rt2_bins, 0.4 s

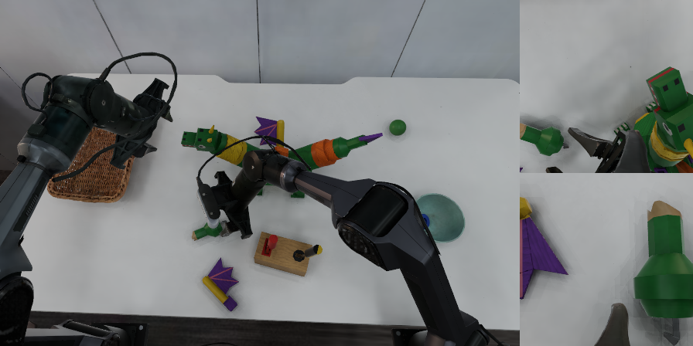R 272 115 53, -21 46 -86, 91 42 0, 66. L 368 213 283, 36 -13 -92, 79 -48 38, 56. Camera -3 -1 855, 44 3 -90, 1 -100 -3

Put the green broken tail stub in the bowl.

0 126 133 120 128 128 128 85 128 128 128 128 128 128 109
